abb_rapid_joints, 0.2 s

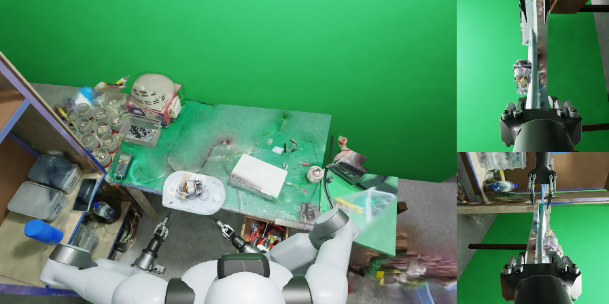R joints -11 61 -104 97 -7 -41 59, 340 69 11, 70 71 -8, 5 5 100, 46. L joints 17 -28 102 -91 5 21 -81, 367 266 16, 91 -41 -7, -7 2 -100, 50. Camera 3 36 1282, 48 -3 -88, -3 -100 1
T_ROB_R: MoveAbsJ [-11.2,60.9,-104.0,96.5,-6.9,-41.0,59.0], vmax, fine, tool0;
T_ROB_R: g_MoveTo 46.1;
T_ROB_L: MoveAbsJ [17.2,-27.7,101.7,-91.1,4.9,20.8,-80.7], vmax, fine, tool0;
T_ROB_L: g_MoveTo 49.6;

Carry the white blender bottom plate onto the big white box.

T_ROB_R: MoveAbsJ [-11.1,60.9,-103.8,96.6,-6.9,-41.2,59.1], vmax, fine, tool0;
T_ROB_R: g_MoveTo 47.3;
T_ROB_L: g_MoveTo 50.0;
